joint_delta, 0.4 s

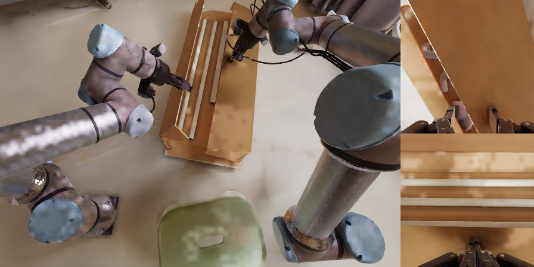R joints 97 -57 83 -122 -65 106, 676 -98 125, 5 41 -91, 99 -13 -1, 0. L joints 48 -87 121 -155 -105 -17, 465 90 204, 20 -53 -83, 51 78 -37, 50. Camera 76 1 756, 35 4 -94, 5 -100 -2

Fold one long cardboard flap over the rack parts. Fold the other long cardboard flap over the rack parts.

R515531502460498516500 L437517513453579478499
